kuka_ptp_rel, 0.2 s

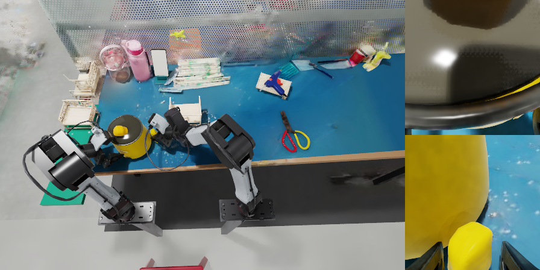R joints 42 115 57 17 -21 -15, 325 138 38, 30 74 -61, 92 -39 -3, 48. L joints 44 100 51 -54 51 106, 256 296 65, 45 -66 -61, -83 -56 1, 98. Camera -161 -34 940, 47 -3 -88, -3 -100 2

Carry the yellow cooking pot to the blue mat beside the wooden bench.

R: PTP_REL {A1 -0.45, A2 -2.59, A3 -1.77, A4 -0.89, A5 -0.37, A6 -0.33}
R: GRIP(48.8)
L: PTP_REL {A1 1.63, A2 -0.52, A3 1.80, A4 -4.47, A5 -0.46, A6 2.40}
L: GRIP(98.2)
